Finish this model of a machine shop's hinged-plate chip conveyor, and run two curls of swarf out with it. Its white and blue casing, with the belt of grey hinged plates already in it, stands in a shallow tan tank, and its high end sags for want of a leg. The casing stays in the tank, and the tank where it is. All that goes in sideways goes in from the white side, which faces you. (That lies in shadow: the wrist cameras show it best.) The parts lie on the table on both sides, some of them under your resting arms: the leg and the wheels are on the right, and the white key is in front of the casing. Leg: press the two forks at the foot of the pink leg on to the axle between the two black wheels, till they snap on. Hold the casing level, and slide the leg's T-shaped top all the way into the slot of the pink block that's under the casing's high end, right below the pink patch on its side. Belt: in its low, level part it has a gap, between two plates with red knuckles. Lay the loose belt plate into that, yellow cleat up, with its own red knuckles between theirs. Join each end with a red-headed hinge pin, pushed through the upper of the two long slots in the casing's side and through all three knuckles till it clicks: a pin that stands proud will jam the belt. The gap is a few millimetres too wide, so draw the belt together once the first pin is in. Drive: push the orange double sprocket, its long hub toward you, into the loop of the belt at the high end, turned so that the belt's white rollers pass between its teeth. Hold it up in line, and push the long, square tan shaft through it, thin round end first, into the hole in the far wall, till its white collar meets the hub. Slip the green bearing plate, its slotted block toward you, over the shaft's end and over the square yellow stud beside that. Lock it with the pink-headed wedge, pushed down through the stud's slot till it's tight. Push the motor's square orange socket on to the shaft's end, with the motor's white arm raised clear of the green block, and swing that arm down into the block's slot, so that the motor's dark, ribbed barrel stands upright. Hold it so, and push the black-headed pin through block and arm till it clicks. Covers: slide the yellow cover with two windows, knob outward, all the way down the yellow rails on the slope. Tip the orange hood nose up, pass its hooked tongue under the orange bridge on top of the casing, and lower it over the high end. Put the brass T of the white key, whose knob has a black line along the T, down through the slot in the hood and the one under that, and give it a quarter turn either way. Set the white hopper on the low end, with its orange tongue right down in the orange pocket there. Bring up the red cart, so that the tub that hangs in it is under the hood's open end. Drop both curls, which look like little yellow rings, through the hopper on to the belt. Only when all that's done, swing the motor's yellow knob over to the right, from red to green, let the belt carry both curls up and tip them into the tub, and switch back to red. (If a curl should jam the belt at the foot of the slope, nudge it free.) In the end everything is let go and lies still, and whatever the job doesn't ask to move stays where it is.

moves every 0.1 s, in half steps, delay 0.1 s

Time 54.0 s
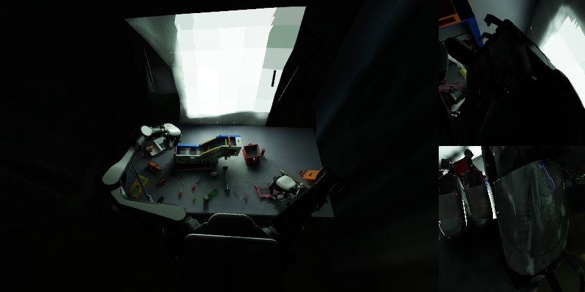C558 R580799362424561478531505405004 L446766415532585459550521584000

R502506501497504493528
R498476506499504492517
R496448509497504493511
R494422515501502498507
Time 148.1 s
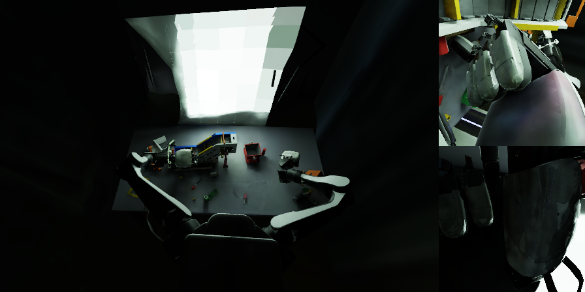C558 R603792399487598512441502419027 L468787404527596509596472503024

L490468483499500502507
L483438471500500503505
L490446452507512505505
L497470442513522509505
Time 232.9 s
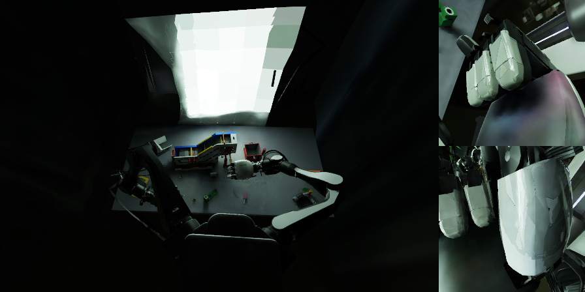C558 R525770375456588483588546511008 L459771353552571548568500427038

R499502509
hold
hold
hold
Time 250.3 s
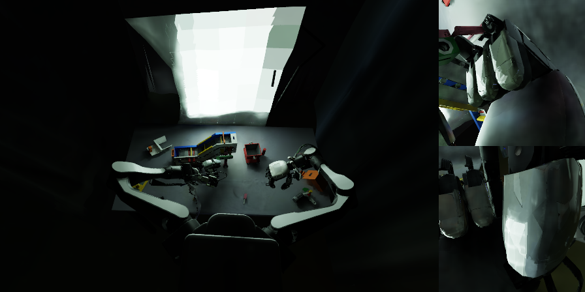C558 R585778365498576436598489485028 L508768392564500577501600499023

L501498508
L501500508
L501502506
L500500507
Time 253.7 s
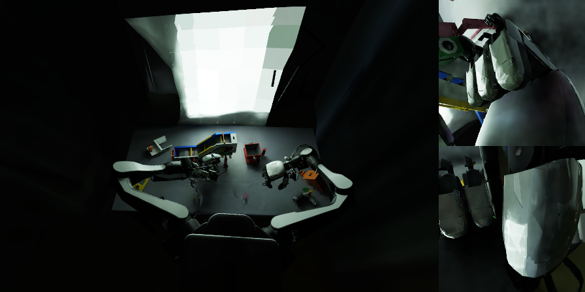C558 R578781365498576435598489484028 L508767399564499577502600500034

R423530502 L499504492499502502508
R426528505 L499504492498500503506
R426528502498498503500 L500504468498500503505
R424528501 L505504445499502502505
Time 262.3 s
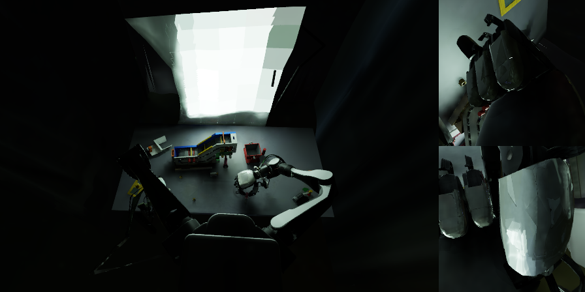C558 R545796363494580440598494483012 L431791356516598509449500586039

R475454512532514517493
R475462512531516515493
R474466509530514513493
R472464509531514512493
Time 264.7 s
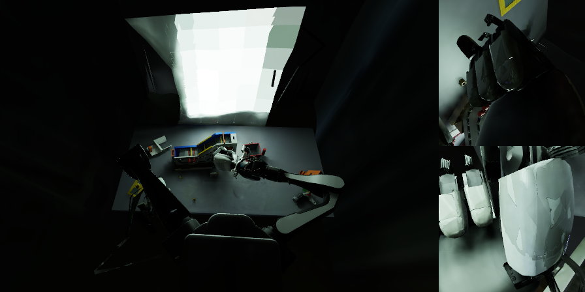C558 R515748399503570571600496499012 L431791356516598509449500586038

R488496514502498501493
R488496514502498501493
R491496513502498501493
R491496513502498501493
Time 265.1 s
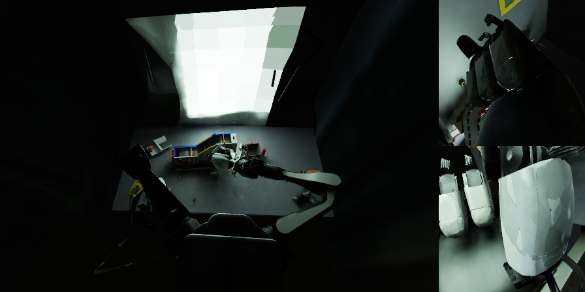C558 R514749402505567574600492501012 L431791356516598509449500586038

R493496507
R493494503498500506493
R496490499497502508493
R497490500496502509493
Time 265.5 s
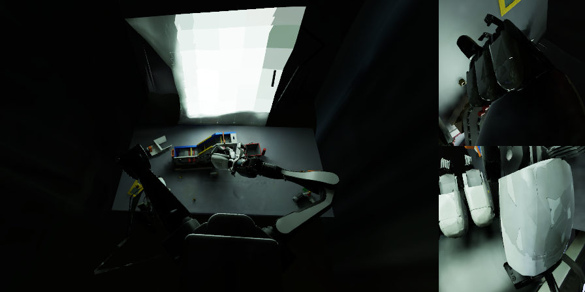C558 R514750403505566575599490502012 L431791356516598509449500586038

R496488499497502508493
R497490500497502508493
R497490500
R499494502
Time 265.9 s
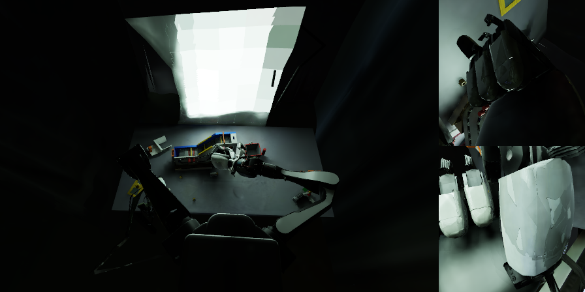C558 R513749402504567574600492502012 L431791356516598509449500586038

R502496501
hold
hold
hold
hold
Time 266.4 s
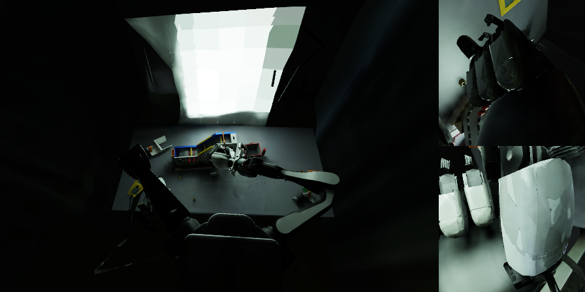C558 R513749403503567574600493502012 L431791356516598509449500586038

R500508500
R500518500499500502493
R501526498
R503530500499500502493
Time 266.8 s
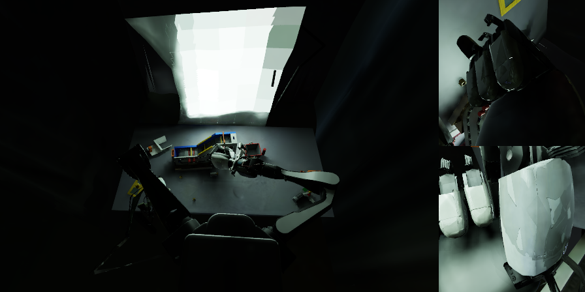C558 R513751403503567574600494502012 L431791356516598509449500586038

R499522504
R499516509
R498512506
R498514503
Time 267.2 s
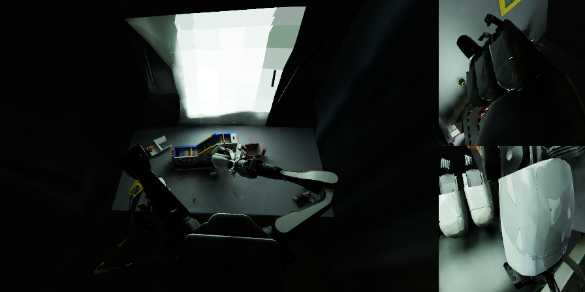C558 R513753404502567574600495502012 L431791356516598509449500586038

R498514499
R500514497
R504516498
R506518499
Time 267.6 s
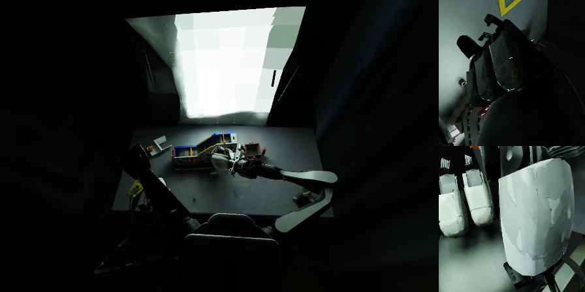C558 R512753404500566575600497502012 L431791356516598509449500586038

R504522498
R504524498495502497493
R504522498495502497493
R507522497493502495493
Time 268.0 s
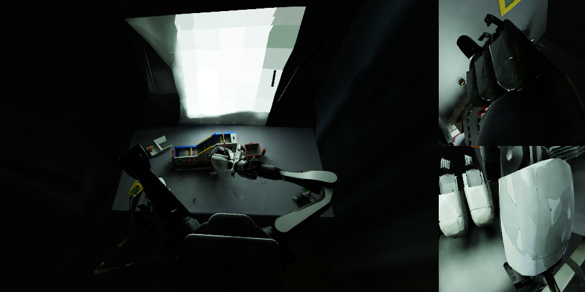C558 R512754404500566575600497502012 L431791356516598509449500586038

R507518500496500495493
R504510501
R506510499
R504510498
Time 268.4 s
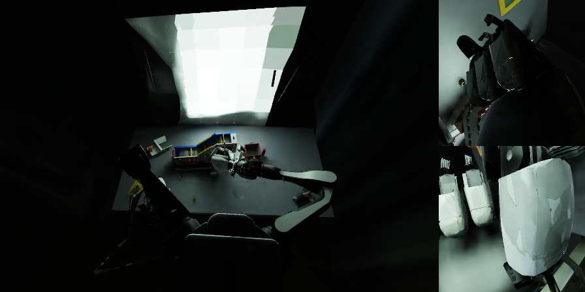C558 R512755404500566575600496503012 L431791356516598509449500586038

R504510498
R504508498
R504508498
R504508498
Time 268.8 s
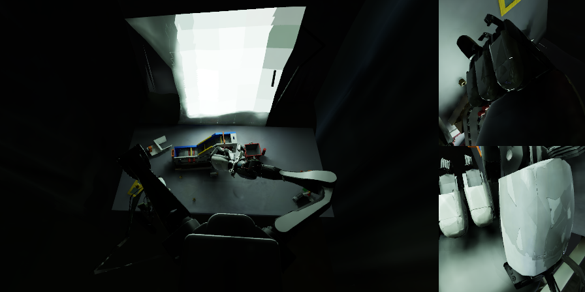C558 R512755404500566575600496503012 L431791356516598509449500586038

R503506500
R503506500
R503506500
R503506500
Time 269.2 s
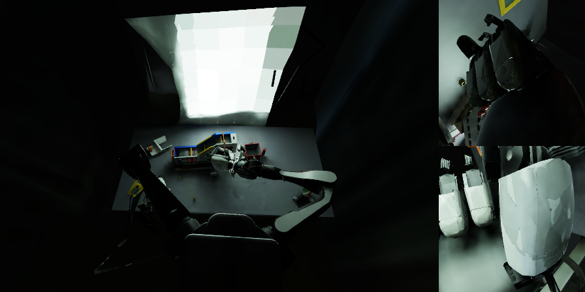C558 R512755404500566575600496503012 L431791356516598509449500586038

R503506500
R503506500
R503504500
R503504500
R503506500
R503506500
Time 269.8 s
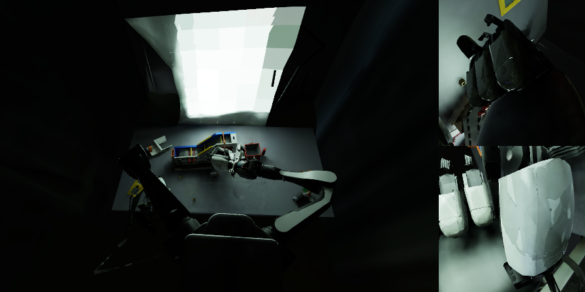C558 R512755404500566575600496503012 L431791356516598509449500586038

R503504500
R501498498
R502492497
R502486497
R502480494
R501474496
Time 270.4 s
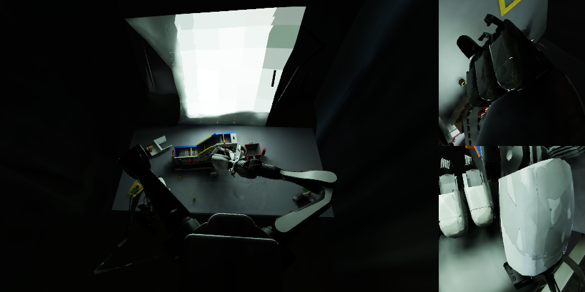C558 R514756403503569572600494502012 L431791356516598509449500586038

R496462499507500505493
R492464501508498506493
R491468503509496504493
R491472503509498504493
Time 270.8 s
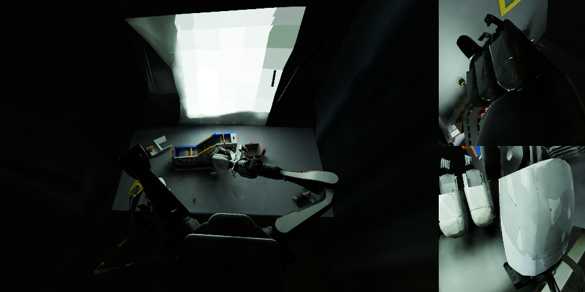C558 R514755403504570571600493501012 L431791356516598509449500586038

R489472505511498505493
R488472504511496505493
R486472502508496506493
R489476502507496505493
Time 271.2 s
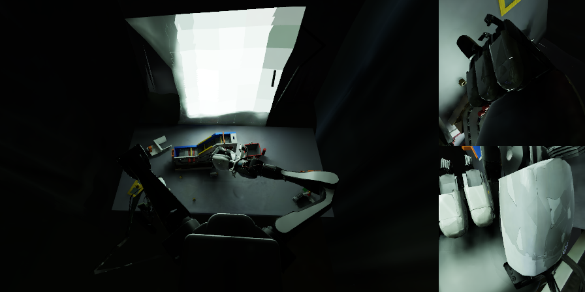C558 R515754403504570572600493500012 L431791356516598509449500586038

R491482503507498505493
R496490502
R497496500
hold
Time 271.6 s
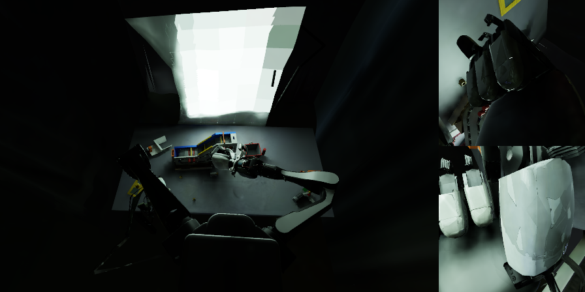C558 R513752403502568573600495501012 L431791356516598509449500586038

hold
hold
R500500500495498494493
R500502497491494489493
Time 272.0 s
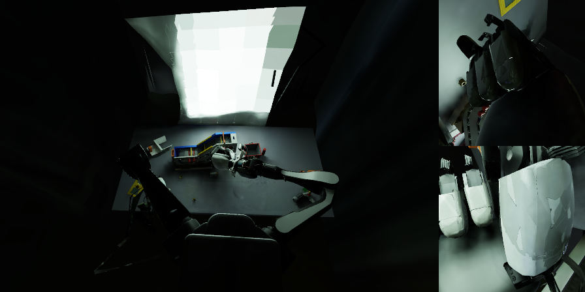C558 R513752402502569572600494502012 L431791356516598509449500586038

R499500502491496489493
R500500507492498490493
R498504506496498495493
R498506506
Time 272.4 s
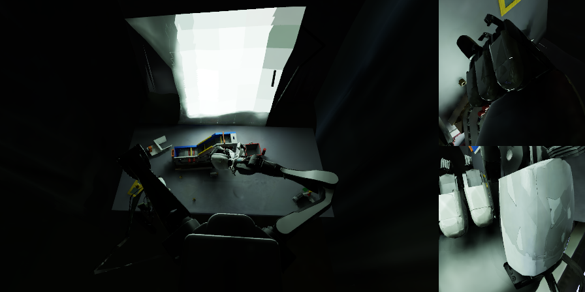C558 R513753402505572569599488506012 L431791356516598509449500586038

R499506504
R500504503
hold
hold
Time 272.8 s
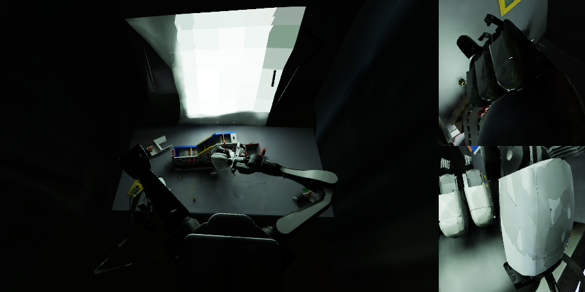C558 R513753403505572569599488506012 L431791356516598509449500586038

R501504506
R503504507
R503508507
R502510504
R502510501
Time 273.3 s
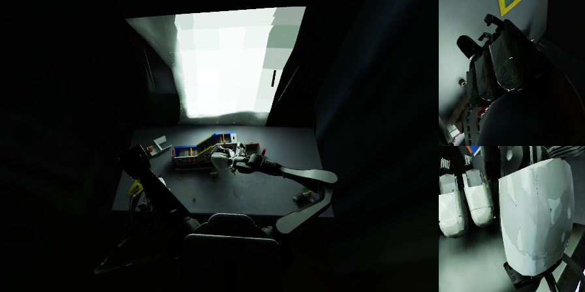C558 R513754404505572569599488506012 L431791356516598509449500586038

R500510500
R500510500
R500510500
R500508500
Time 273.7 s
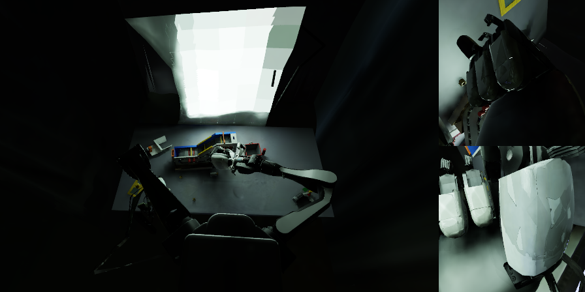C558 R513756404505572569599488505012 L431791356516598509449500586038

R500504500
hold
hold
R500508500
R498514499
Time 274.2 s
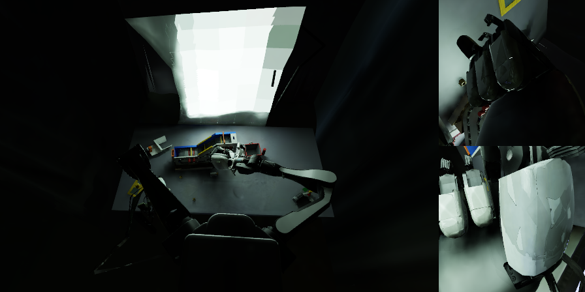C558 R513756404505572569599488505012 L431791356516598509449500586038

R498520499
R498520499
R500514500
R500518497
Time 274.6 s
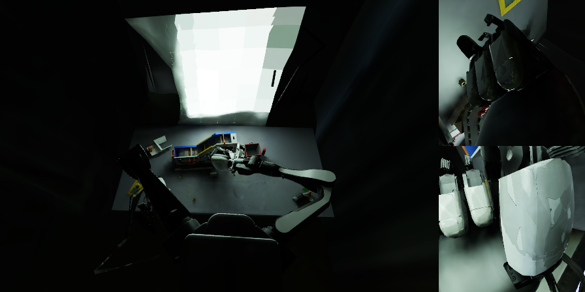C558 R513758404504571570599488506012 L431791356516598509449500586038

R500522497
R500520497
R500520497
R501522496
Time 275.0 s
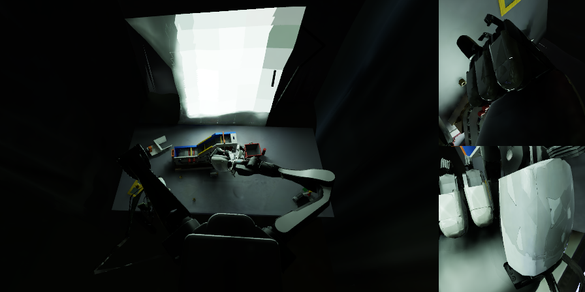C558 R513760404504572570599489505012 L431791356516598509449500586038

R501518496
R501514496
R501514496
R501512496
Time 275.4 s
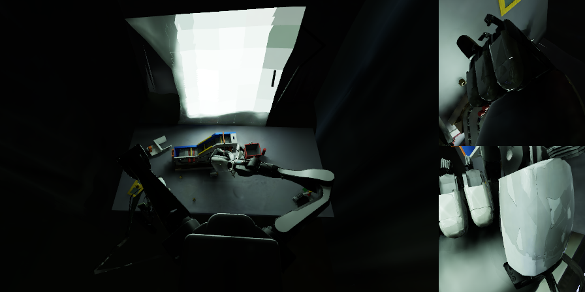C558 R513761404504571570599489505012 L431791356516598509449500586038

R501512496
R501512496
R501512496
R501512496
R501512496
R501512496
R501512496
R501512496
R501512496
R501512496
R501514496
R500516493
R501518496
R501520496
R501520496
R501518496
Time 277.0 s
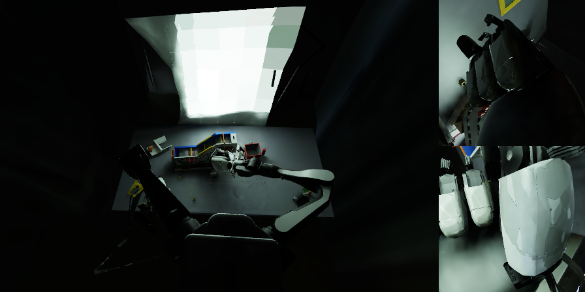C558 R513761404503570571599490505012 L431791356516598509449500586038

R501518496
R501518496
R501518496
R501518496
R501518496
R501518496
R501518496
R501518496
R501518496
R501518496
R501518496
R501514496495500497514
R500508497495500497507
R501504498495500497517
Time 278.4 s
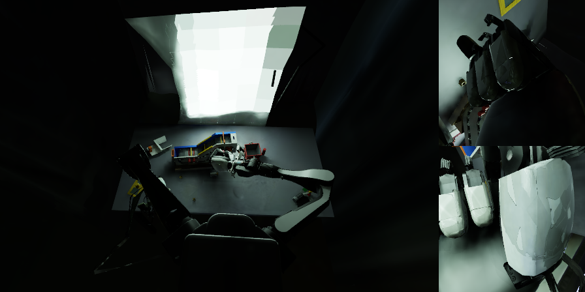C558 R513761404504570571599489506013 L431791356516598509449500586038

R501498498496500499515
R500496500498500499512
R500492503502500501508
R500462493502500501506
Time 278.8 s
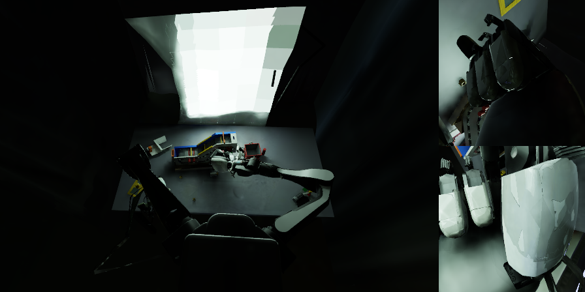C558 R513762404505573569599488506021 L431791356516598509449500586038

R502434480502500501506
R517426465502504501508
R534438455499510502507
R534458462500508500506
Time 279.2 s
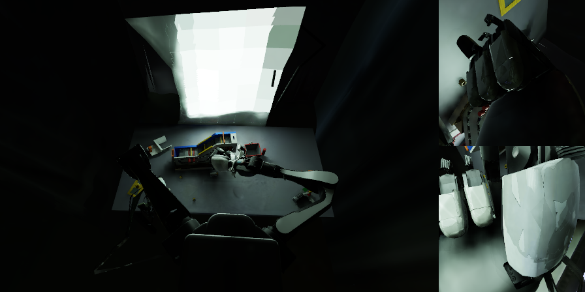C558 R516753398507575566599488502023 L431791356516598509449500586038

R549480476498516499509
R566496483494526501509
R564502486496522499507
R566506490496524499509
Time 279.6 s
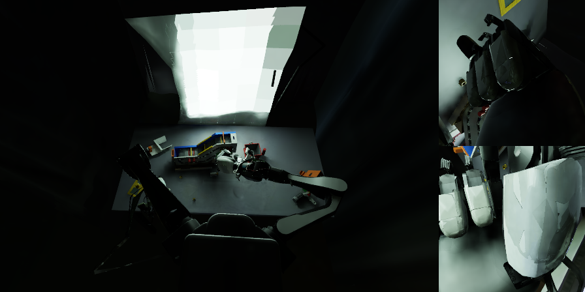C558 R525752394516577562599488490027 L431791356516598509449500586038

R572512492493530500508
R558510494495522497507
R559512492495524497509
R566514493496530499508
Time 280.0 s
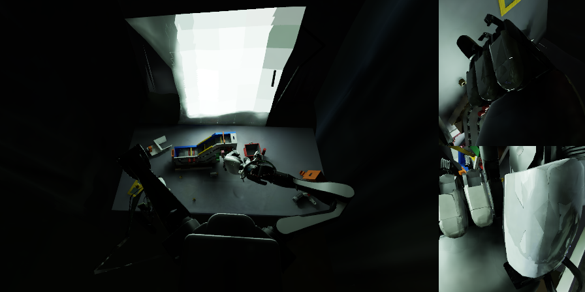C558 R537755393527580554595487473032 L431791356516598509449500586038

R552512492496522499507
R556514493495524497508
R566516493496530499508
R549512493497520498507
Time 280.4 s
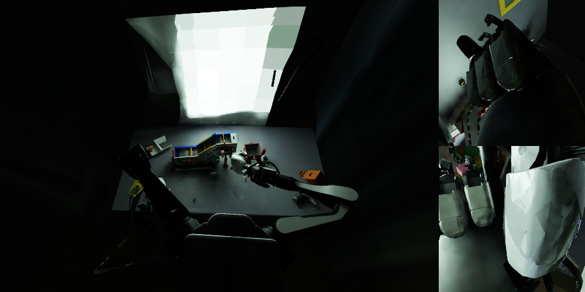C558 R548758392536582545588486456036 L431791356516598509449500586038

R556516490495524497508
R563518490496532499508
R547514492497522498507
R553516491497522498508
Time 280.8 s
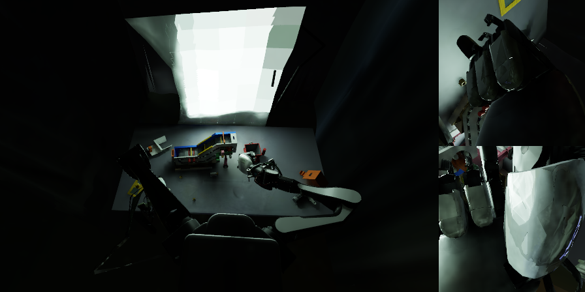C558 R558761390544583535579483441039 L431791356516598509449500586038

R560518488497530500507
R548514490497522498506
R552516488498522496508
R561520486498530499508
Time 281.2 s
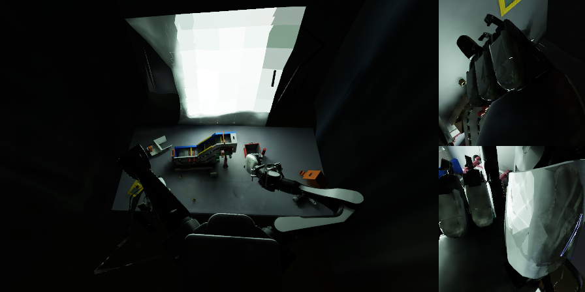C558 R567764389548584526569483429042 L431791356516598509449500586038

R550516488498522496507
R554518486498524496508
R561520486498530499508
R550516488498522496507
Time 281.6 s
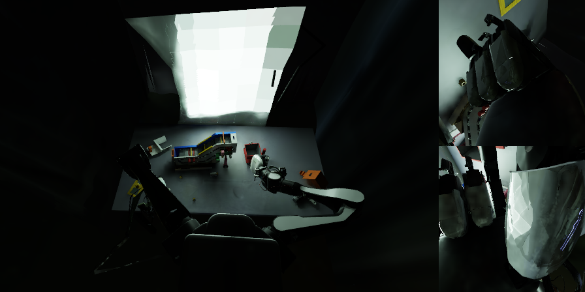C558 R576769385551585514554481418046 L431791356516598509449500586038

R557516488500524497508
R562522485500530500508
R554518486498524496507
R558516487499524494508
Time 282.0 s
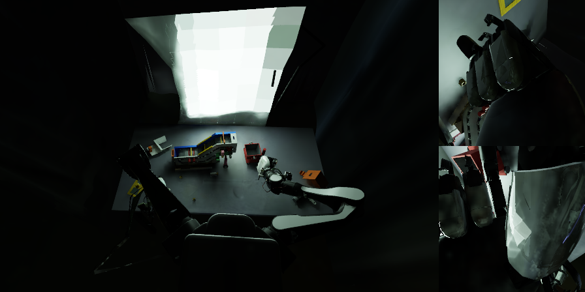C558 R587773383554584504539480410050 L431791356516598509449500586038

R560520484501528498507
R552518485500522497506
R559518482501524496508
R564522481504530498508
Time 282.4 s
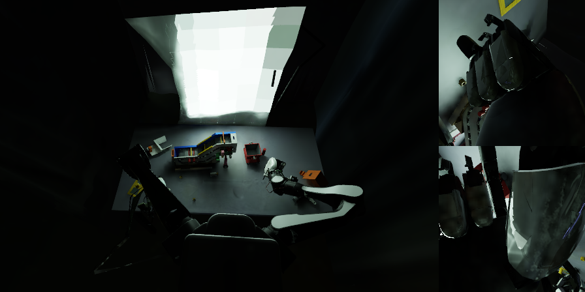C558 R595777380552585496523481405053 L431791356516598509449500586038

R556518483501524496507
R557518481501522496508
R560522481503528500508
R555520480500522497507
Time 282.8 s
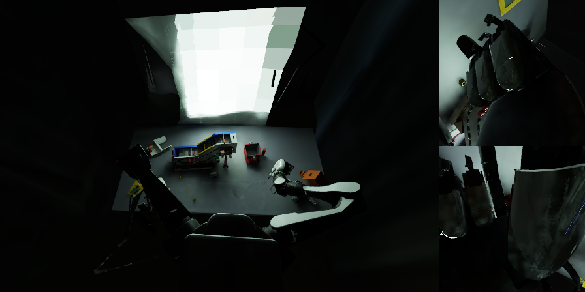C558 R606782376550586487505483402057 L431791356516598509449500586038

R558518480501522496508
R555520480502524497507
R554520479501524496506
R532510488501512496505
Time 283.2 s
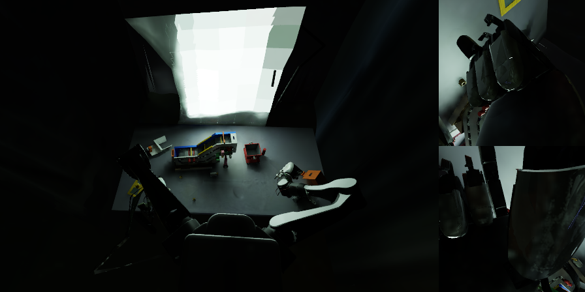C558 R616786372548585480488484402061 L431791356516598509449500586038

R526508491501508498508
R524510490502510501508
R527510489501512498507
R523506492501510498505
